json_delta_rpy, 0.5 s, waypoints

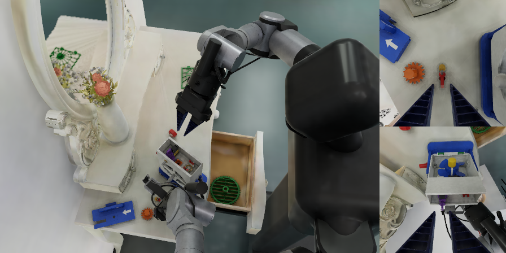R 368 -127 270, 28 40 -87, -85 53 -4, 26. L 418 45 37, 42 -26 -87, -51 -86 1, 30. Camera 280 334 1124, 7 -49 -87, -99 -14 0

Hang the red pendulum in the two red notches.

{"right": {"position": {"x": 0.9, "y": 0.6, "z": -0.6}, "rotation": {"roll": -0.1, "pitch": 0.2, "yaw": 0.0}}, "left": {"position": {"x": 4.5, "y": -2.8, "z": -10.5}, "rotation": {"roll": 0.0, "pitch": 0.0, "yaw": -0.2}, "grip": 0.28}}
